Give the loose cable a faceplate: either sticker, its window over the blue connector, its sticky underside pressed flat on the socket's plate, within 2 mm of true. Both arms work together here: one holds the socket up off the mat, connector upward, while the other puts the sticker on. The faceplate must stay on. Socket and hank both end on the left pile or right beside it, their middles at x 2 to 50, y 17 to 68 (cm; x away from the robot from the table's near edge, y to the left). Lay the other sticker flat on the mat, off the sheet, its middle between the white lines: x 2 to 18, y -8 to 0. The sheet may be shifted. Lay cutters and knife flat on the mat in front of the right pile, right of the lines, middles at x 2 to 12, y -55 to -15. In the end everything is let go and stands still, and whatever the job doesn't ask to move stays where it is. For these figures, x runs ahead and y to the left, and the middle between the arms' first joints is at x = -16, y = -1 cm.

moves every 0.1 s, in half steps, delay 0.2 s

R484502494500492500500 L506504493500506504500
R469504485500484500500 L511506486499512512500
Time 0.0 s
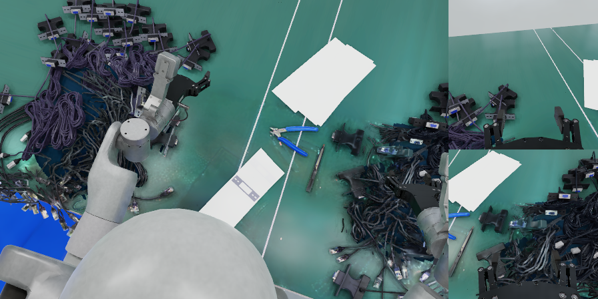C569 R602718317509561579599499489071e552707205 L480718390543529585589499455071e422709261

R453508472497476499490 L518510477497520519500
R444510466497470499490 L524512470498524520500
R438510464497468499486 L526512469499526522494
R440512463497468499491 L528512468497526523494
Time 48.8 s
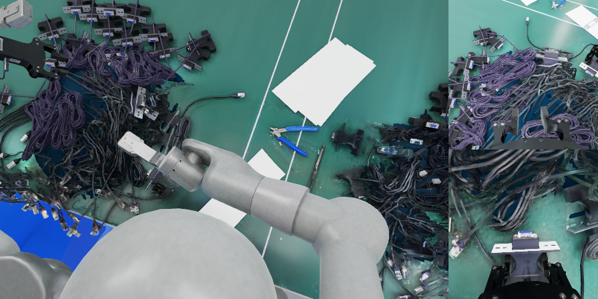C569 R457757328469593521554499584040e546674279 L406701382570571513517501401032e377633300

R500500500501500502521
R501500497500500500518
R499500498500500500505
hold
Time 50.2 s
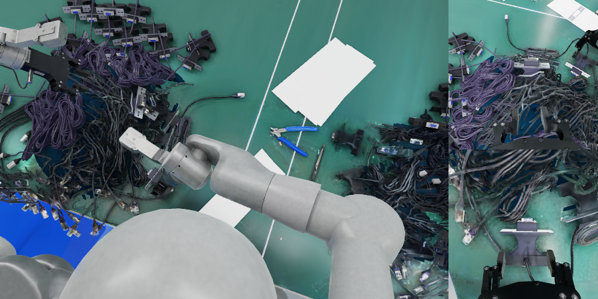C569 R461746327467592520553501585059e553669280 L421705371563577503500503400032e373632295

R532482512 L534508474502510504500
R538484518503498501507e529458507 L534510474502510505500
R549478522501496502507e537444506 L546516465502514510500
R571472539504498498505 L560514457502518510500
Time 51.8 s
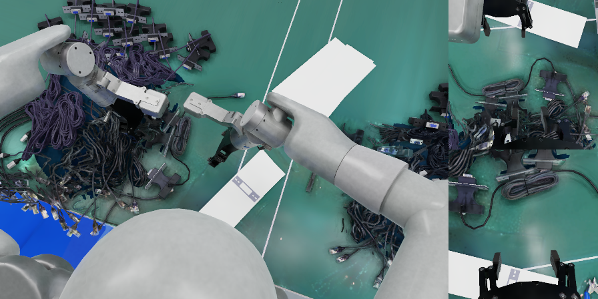C569 R498735342464591518545500589069e575645278 L458715345539591487461503408032e380629302

R546502519499500494500 L534512472501512508500
R546504519499500494500 L536516478503510507500
R557510521497498493500 L550524474504512509500
R568512527496498491500 L558526464505516511500
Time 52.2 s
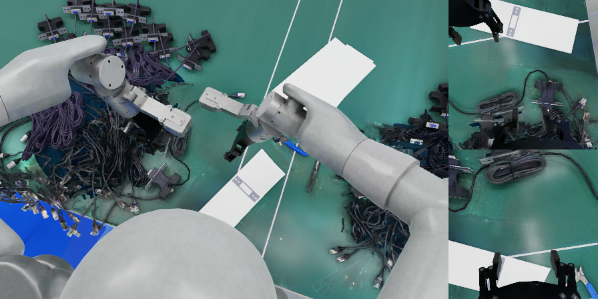C569 R506735345467593517544499590069e575642278 L465718340533593485454502411032e386627308

R564510527498496490500 L557530471506514513500
R564510527498498490500 L559534476507514512500e562512543
R563510525498498490500e493504503 L562536477507514512500e566518541
R538506518499498494500e496508502 L537522484504508505500
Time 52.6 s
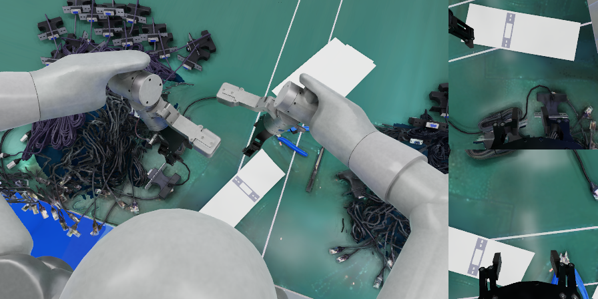C569 R519738350472595513541500591069e574641279 L477724335523596487445502417032e396627316

R530508513498500496500 L536522488504508505500
R542510517498498495500 L549530487508508509500
R557514521497498493500 L561536480509512511500
R534510513 L536522487505508507500
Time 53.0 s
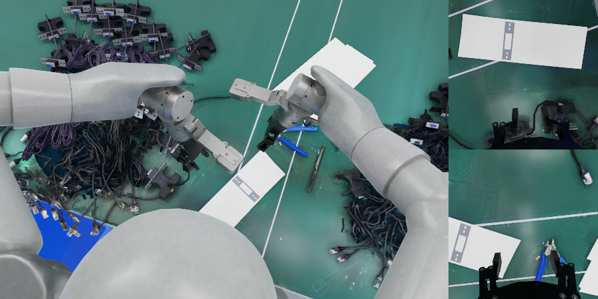C569 R529740354476596511540499592069e573641280 L488730331515598490439502421032e408629322

R529512511498500496500 L535524489505508507500
R536516513498498496500 L548532490508508509500
R547520517498498495500 L561538480509512511500
R528514510 L537522490507508506500
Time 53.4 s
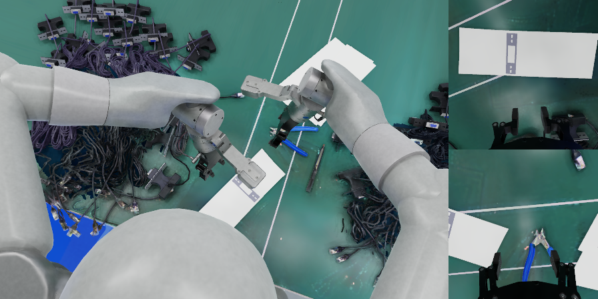C569 R537742357478597510538499592069e570643281 L497736328509599494434501425032e422632326

R518518507 L535524489505506507500
R519522509 L541534493508506508500
R523522507 L544536485505508507500e561532500
R512514503 L523522492504504505500e534524498
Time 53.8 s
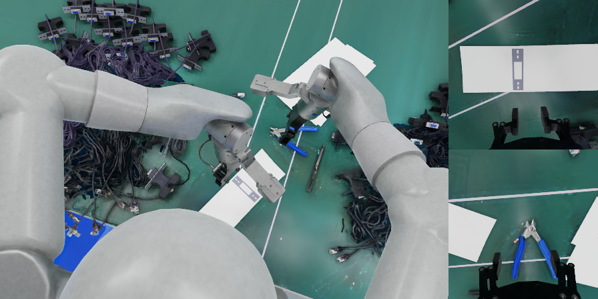C569 R541745359479597509538499593069e568645281 L505741326504600498430501428032e433635327

R510512502 L516520493
R510512502 L515524495501502502500
R510510502 L514524496
R508508503 L510520498
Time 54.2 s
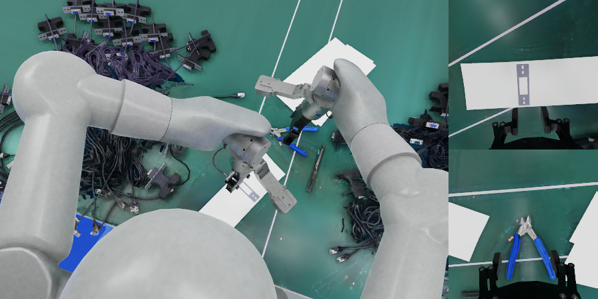C569 R543747359479597509538499592069e567648282 L509746325502600499429501430032e441639327

R508508503 L508518499503500501500
R504506500 L504512500
R504506500 L503510501
R505506502e499516498 L503512503
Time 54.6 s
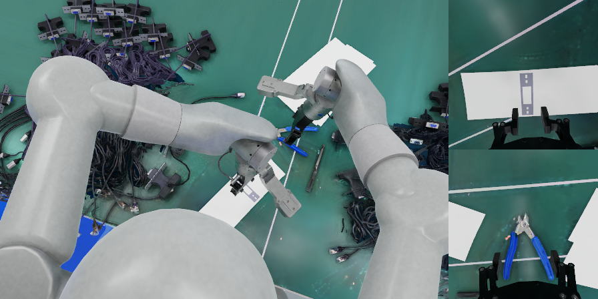C569 R544749360479597509538500592069e566649282 L511749324501600499428501430032e444642326

R507508501e497516497 L503514501
R503508501 L502514499
R505504502 L503510501
L501506502
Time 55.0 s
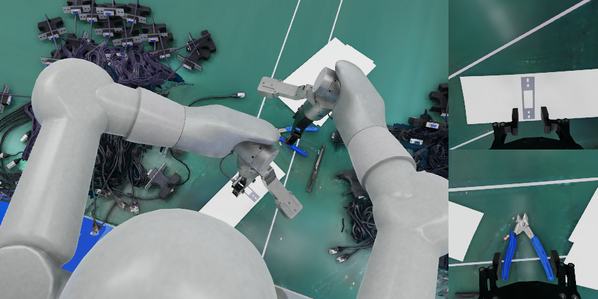C569 R545750360479597509538499592069e565651282 L512752324501600500429501430032e445643326

hold
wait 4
R498504501499498498500 L500504500
R494508501 L500510500
R492510501 L499512498500502500500
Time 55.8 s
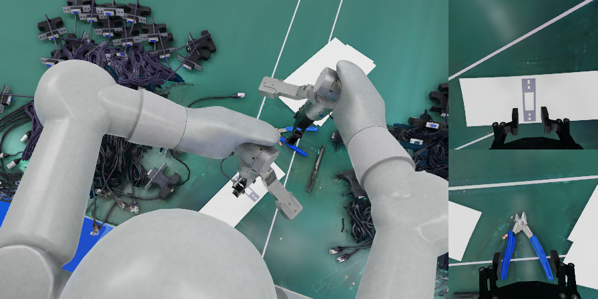C569 R545750360480598509538499593069e564652282 L512752324501600500429501430032e446644326

R495512502 L499512498
R495512502500498500500 L499512498
R494510501 L499512498
R496510500 L500512500
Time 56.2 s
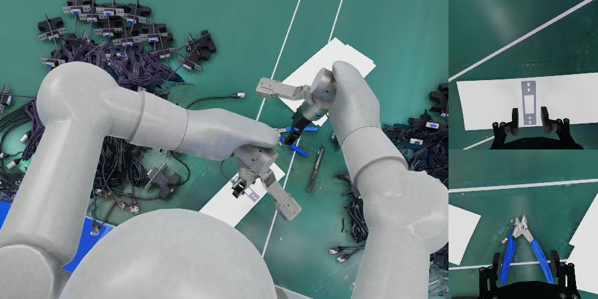C569 R544752361480598508537500593069e562653283 L512755324501600500428501431032e446646325

R496510500500498500500 L500514500
R496510502 L500512500
R496512502 L501512497
R496512500 L502512499
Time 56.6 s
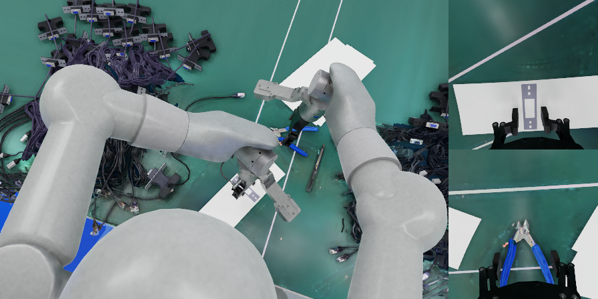C569 R542754361480598508536500593069e559656283 L512757324501600500428501431032e447647325

R497512499499498498500 L499512498
R498510501 L500506500
R496512502 L500502500
R498510501
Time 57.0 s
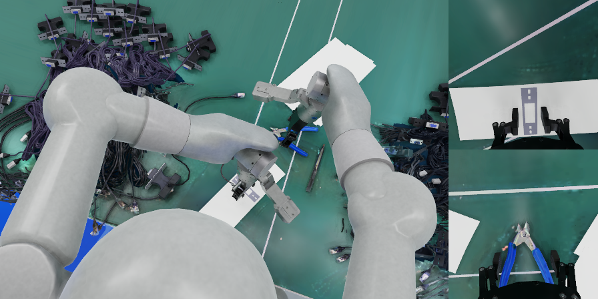C569 R542756361480598508535500594069e557657283 L512759323501600500428501431032e447648325

R499512498e497512497
R499512498e497514497 Le496510500
R494510501 Le496512500
R496508500
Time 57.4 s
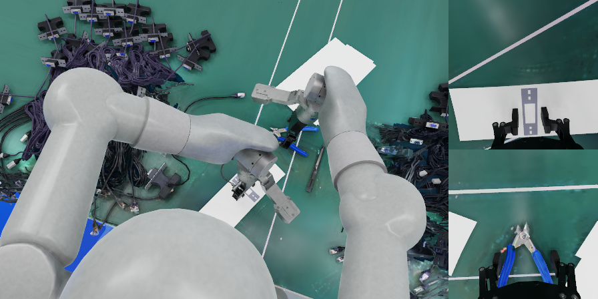C569 R542759361481598508535499594069e554660283 L513759324501600501427501431032e447649325

R496506502e497504499
R498506501
R496508502e496506500
R498508501
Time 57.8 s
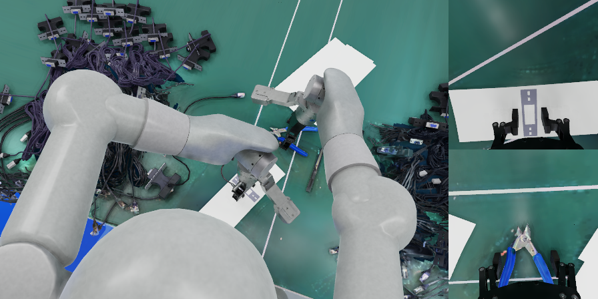C569 R542760361480598508535500594069e551662283 L513759323501600500428501431032e447650325

R497508499e497506499
R500500500
hold
hold
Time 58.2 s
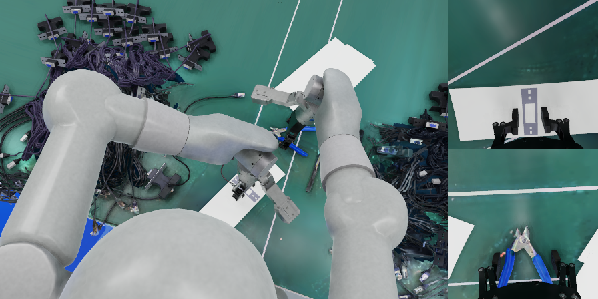C569 R542760362481598508535499594071e550663283 L513759324501600500428501431032e446650325

hold
R500498500500500500460 L500506500
R500496500500500500460 L500512500
R502496499500500500460 L500510500500500500489
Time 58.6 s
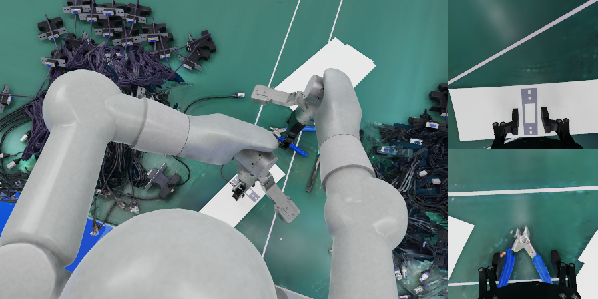C569 R542760362480598508535500594052e550663283 L512760324501600500428501430032e446650325

R502498499500500500460 L502506499500500500489
R503498501500500500466 L503506501502502499480
R503498501500502500466 L505506502502502499484
R501498502502502499466 L506504504502502499489
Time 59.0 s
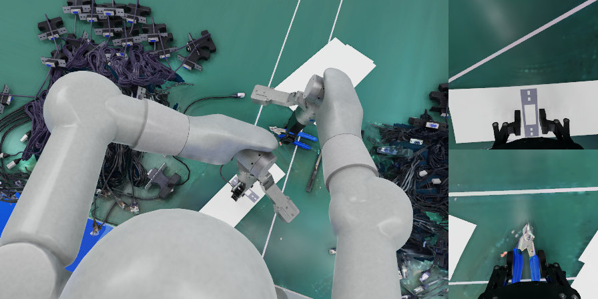C569 R542760361480598507535500594035e552662283 L512760323500600499428500430022e447650325

R499496503 L505504502501502497489
R501490502e507494501 L503490503503502497489
R501486502e509490500 L505478502
R503472503e528478499 L503464503
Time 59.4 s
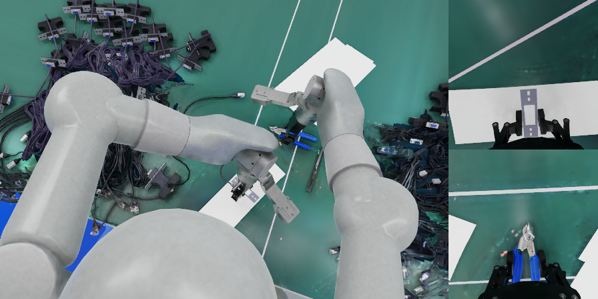C569 R542759361480598508535500594035e554661283 L512760323501600500428500431022e446650325

R505460502e537470499 L503456501
R504448505 L503450501
R503442503 L503448501
R503462503 L503468501e490490502
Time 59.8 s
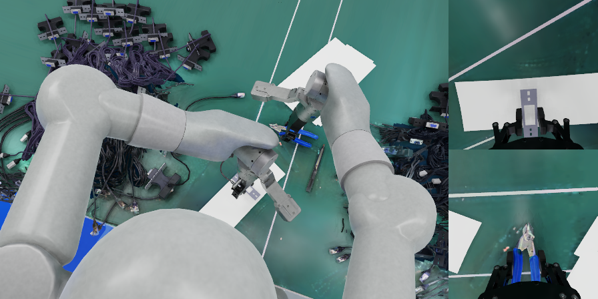C569 R542753361480598508535500594035e559657283 L512752323501600500428501431022e445646326

R503484503 L503490501e494502501
hold
hold
hold
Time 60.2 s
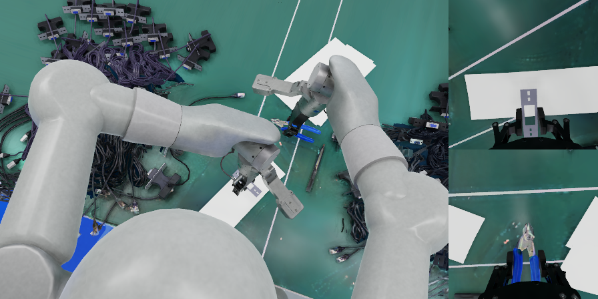C569 R542748362480598508535499594035e563653282 L513748324501600501428501431022e443644326

hold
hold
hold
hold
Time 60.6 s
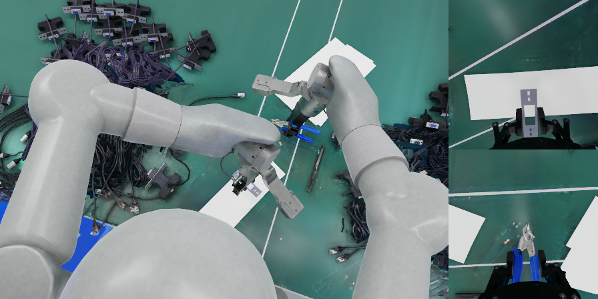C569 R542748361480598508535499594035e564652282 L513748324501600501428501431022e443644326

hold
R506496480 L501502482500508500490
R515494460 L502504464500514500490
R525490443 L502504454500520500490
R527488436 L502506449500522500490
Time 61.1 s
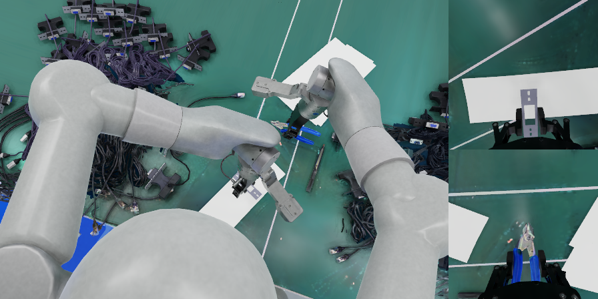C569 R543747356481598508535499594035e571650279 L513749319501600500423501436022e444644326

R523488442 L502504455500520500490
R525488441 L503504457501520502490
R524488435 L502504455501520502490
R527490436 L503504453500520500490
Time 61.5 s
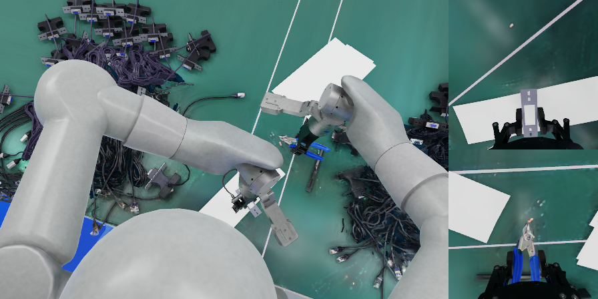C569 R547745345481598508535499594035e583646271 L513750310501600500416501446022e447644326

R526490434 L503506457502520499490
R527492432e549498442 L502506455500520500490
R526492434e544502441 L500504456500520500490e511514495
R522494431 L502506460500518500490e509518496
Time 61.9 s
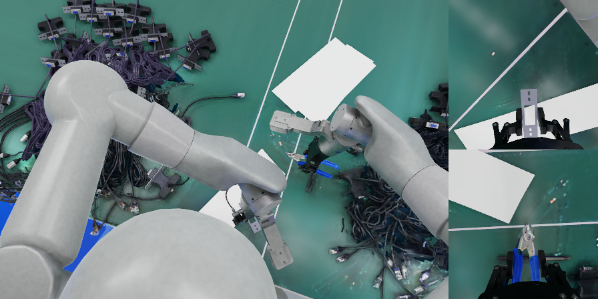C569 R552743332481598509535498594035e594643261 L514751301501600500409501459022e450644325

R524494431 L502506455498516501490
R524492435 L502504460500516500490
R523498433 L500508465500514500490
R522504429 L500510470500514500490
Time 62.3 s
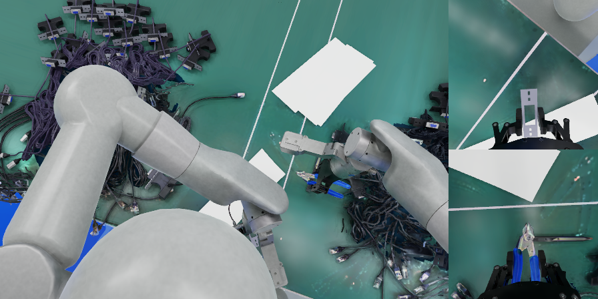C569 R556741319480598509535499594034e601642249 L514752293501600500404501471022e453646324

R521506432 L501510471500514500490
R519510433 L501512478500510500490e504526494
R517516429 L502516484500506500490e500530496
R515518430e514512437 L500516485498502501490
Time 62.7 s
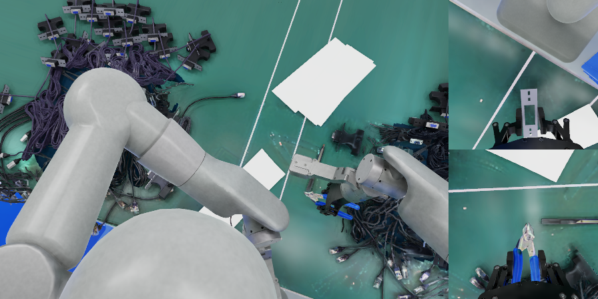C569 R560742304481598509535498594034e606642235 L515754287502600500402501480022e456648323

R514520428e511512436 L501514493
R511520425 L499516494501504502490
R512520427 L500516496
R512520427 L501512497e492526497
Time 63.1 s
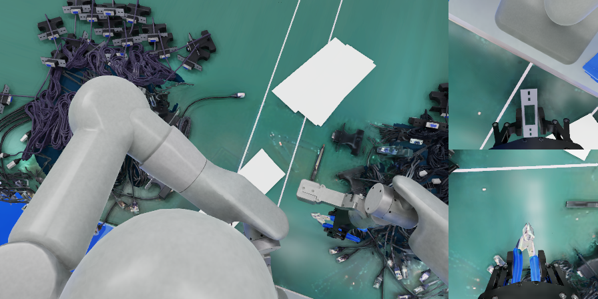C569 R563745293481598509535498594034e609642224 L514757284501600499402501482022e456652322

R513520425 L501508502e487526499
R512520427 L500506500
R512522432 L502504504
R509524441 L500504504
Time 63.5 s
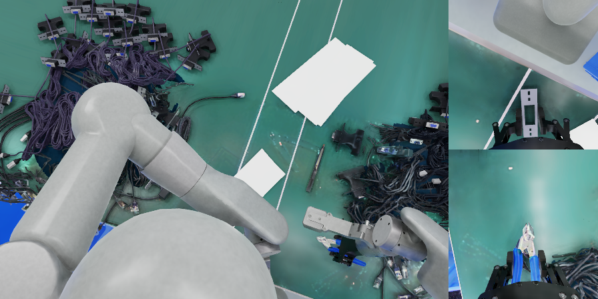C569 R566749278481598509535498594034e609641212 L515759284501600499401500483022e456655321

R508522448 L500502504
R504514463
R500518476 L500502504e488518499
R499524483 L500502504e487520499
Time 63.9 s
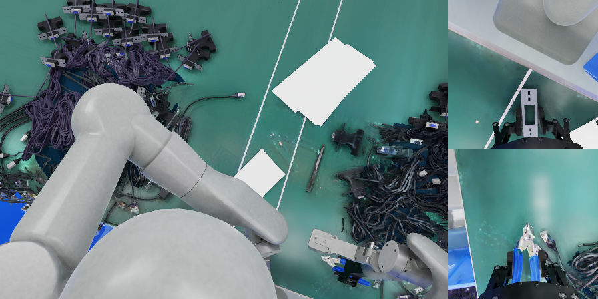C569 R567752270481598509536498593034e608641206 L515759284501600499401500483022e455656321

R501526482 L499502498
R500520485
R501516487
R500514489 L501502502
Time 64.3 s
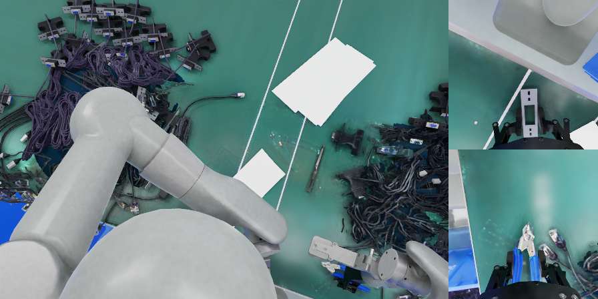C569 R568755268481598509536498593034e608641205 L514759284500600499402500482022e454658321

R500516491
R499518494 Le488516499
R498512495 Le488516499
R497508493 L500504496
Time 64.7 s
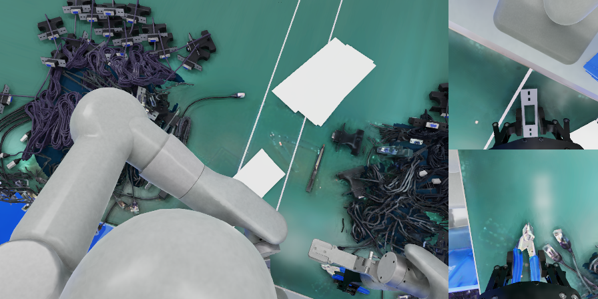C569 R568758267481598509536498593034e608641206 L515759285501600500401501483022e454659321

R498508495 L500504500
R498506495498498501537 L500502500502502499515
R498502495498498501537 L500502500502502499515
R500502496497500499532 L501500497500502500511
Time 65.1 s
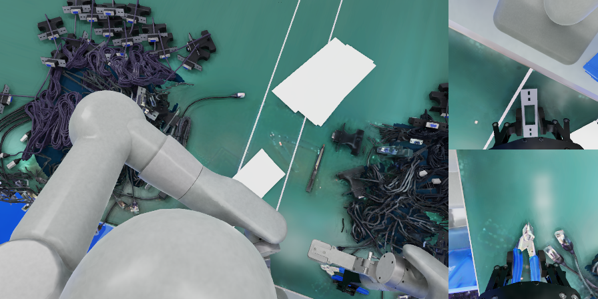C569 R568758267481598509535498594038e608642206 L514760284501600500402501482024e453660321

R500502496498500501513
R498502496
hold
hold
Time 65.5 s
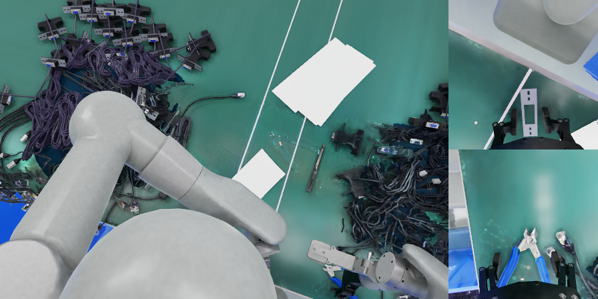C569 R568759267480598508535499594069e608642206 L515760284501600500401501483035e453660321

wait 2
R500486500 L498490510
R500472500 L497482519
R499460513502506499500 L493468534
R499454522502512499500 L490460542500502500500
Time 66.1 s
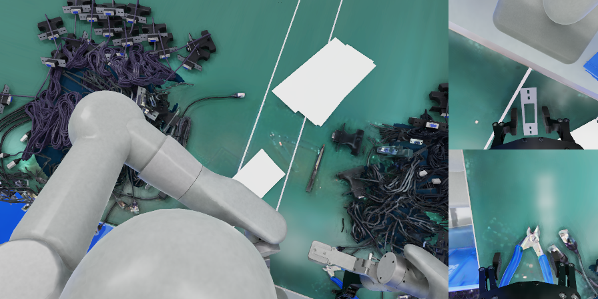C569 R567757266480598507535501594069e608641205 L514758285501600499401501483035e452658321

R498464536502520499500 L488454553499504498505
R498478545502526499500 L485454557499506498505
R497488532502516499500 L491470539
R497492534502518499493 L489470540500504500506
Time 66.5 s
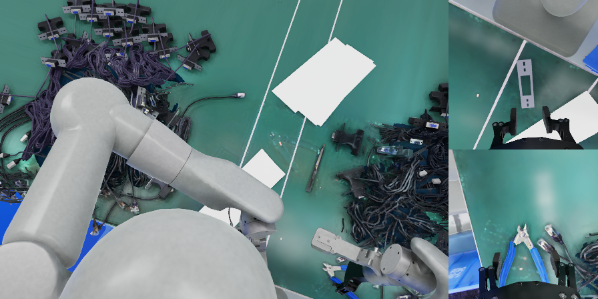C569 R567750271482598510549501587069e608641205 L512749295501600498401501487039e446651325

R498494545502528499493 L483460547498508501505e474448511
R498496536501520497495 L487466545e480450509
R497496534499520498495 L488468547500506500506
R497496543500528500500 L480462550497510499506
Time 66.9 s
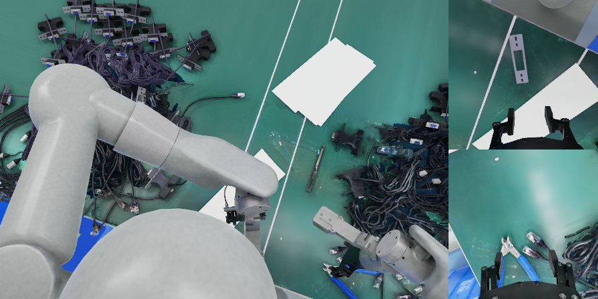C569 R567749278484598512562500579063e609642209 L510743302501600498400501491044e441644326

R498496536502520499500 L488470547
R497498534502520499495 L489468544500504500505e483458501
R495496544500530500500 L483462551496508502505e482448499
R495496533499520498500 L489470549
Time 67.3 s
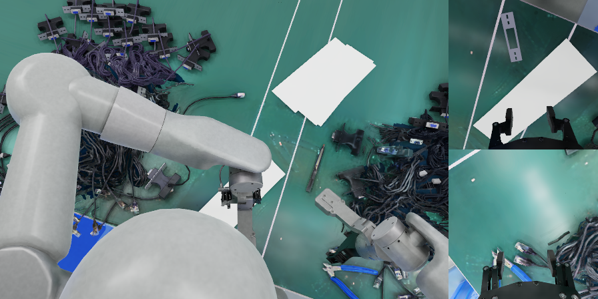C569 R567748286487598515578500563058e609644215 L506736311500600494400500499051e436636327

R496496535499520498495 L486472543502504499506
R496496545500532500500 L481464547498510501505
R495496554502534499494 L481458561497508499507
R494496551500534500500 L484458557499506498505e484454494
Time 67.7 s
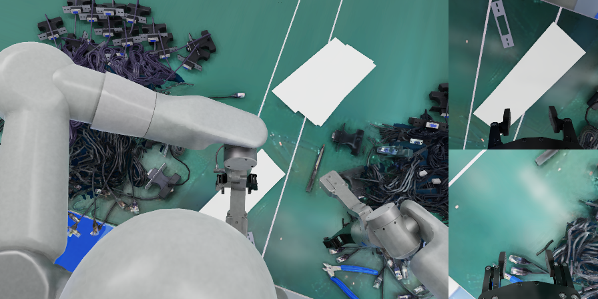C569 R566747294491598517589500545052e608647221 L503729320500600493400500505058e433629326

R492496552500534500493 L484462553500506500506e492450492
R493496553500534500495 L484464553500506500500
R492494556500536500493 L486468543500504500505
R494492557500536500495 L485470541500504500500
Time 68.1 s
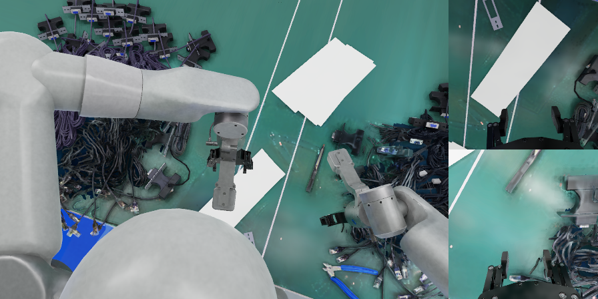C569 R565746304496598518598500519046e607652229 L500722329500600491401501511065e430623325

R492492556502534499494 L491478530e503468492
R494492557502534499500 L495484524500502500500e509466492
R493492558502536499494 L494488520
R495490559502536499495 L496490515
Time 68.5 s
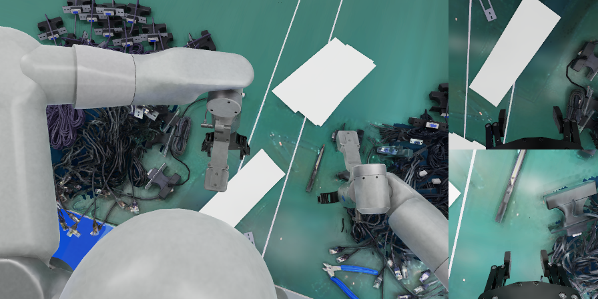C569 R565746314501598517600500492039e604654238 L498718335499600491401500514067e429619325

R493492558500534500493 L496492511
R493494558502534499495 L496494511499500498500e508476492
R488504558502524499495 L497496508e510474493
R486512552500516500500 L497496508
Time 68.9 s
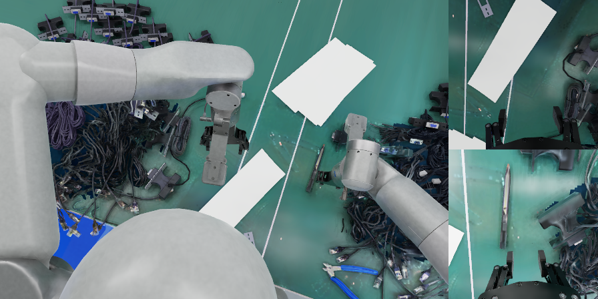C569 R564745325506598516594499467032e599657247 L498716336500600490401501514067e430617324

R489508535500510500500e476524526
R489512525e480526515
R488520518
R488518518
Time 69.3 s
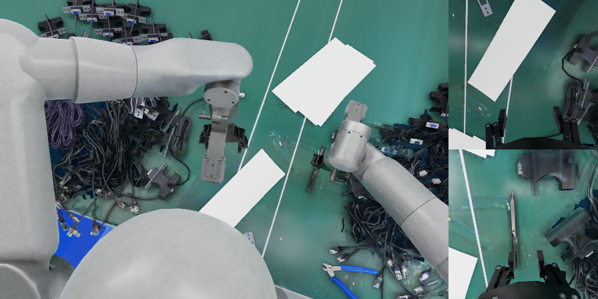C569 R563748332508598516592499461030e595660254 L498716337500600490401501514067e431615323

R490512517
R492510512
R494508507 Le507492497
R496508506 Le507492497
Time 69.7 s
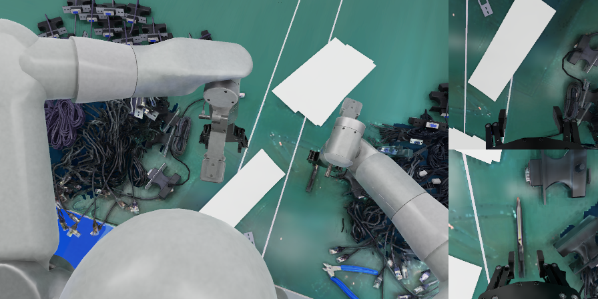C569 R561750335507598516592499461030e592662256 L498716337500600490401501514067e431614323

R494508507
R495510509e488518503
R495510509e488520503
R493508503
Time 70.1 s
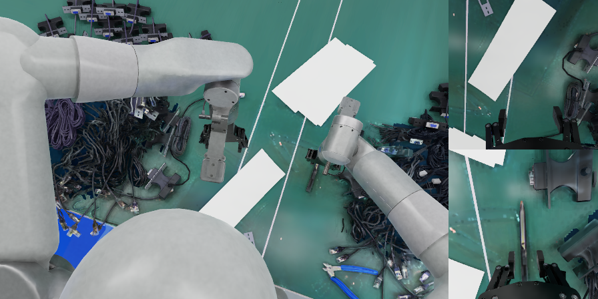C569 R561751337508598516592499462030e591663257 L498716337500600491401501514067e432613323

R495502502
hold
hold
hold
